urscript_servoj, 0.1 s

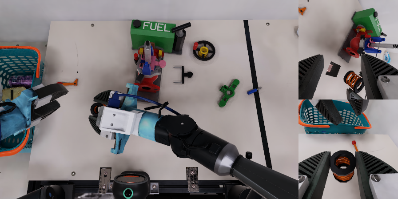R joints 52 88 -52 -68 -15 44, 233 123 190, 32 84 -43, 94 -23 25, 36. L joints 23 56 -42 -51 62 5, 258 219 208, 61 -48 -63, 33 -57 75, 57. Camera 106 -15 709, 28 1 -96, 0 -100 -1
servoj([0.9145, 1.5425, -0.8994, -1.1854, -0.2619, 0.7720]) # right
rq_move(158) # right
servoj([0.4010, 0.9740, -0.7250, -0.8830, 1.0890, 0.0840]) # left
rq_move(100) # left

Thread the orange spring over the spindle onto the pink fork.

servoj([0.9642, 1.4096, -0.8927, -1.1254, -0.0206, 0.8397]) # right
rq_move(255) # right
rq_move(97) # left
